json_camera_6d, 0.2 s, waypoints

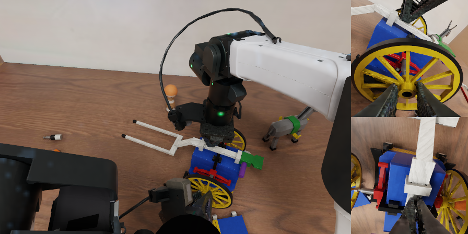R 87 60 557, -3 70 72, 13 -71 69, 0. L 60 174 502, 51 -44 74, 78 -11 -61, 19. Camera 567, 3 -70 -71
{"right": {"position": [0.087, 0.060, 0.557], "rotation": [-0.991, -0.116, 0.072, 0.134, -0.709, 0.693], "gripper": 0.000}, "left": {"position": [0.060, 0.174, 0.502], "rotation": [-0.353, -0.889, -0.291, 0.785, -0.112, -0.609], "gripper": 0.019}}

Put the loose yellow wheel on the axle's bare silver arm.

{"right": {"position": [0.092, 0.077, 0.559], "rotation": [-0.991, -0.097, 0.091, 0.133, -0.685, 0.716], "gripper": 0.000}, "left": {"position": [0.059, 0.173, 0.511], "rotation": [-0.349, -0.884, -0.310, 0.807, -0.116, -0.579], "gripper": 0.002}}
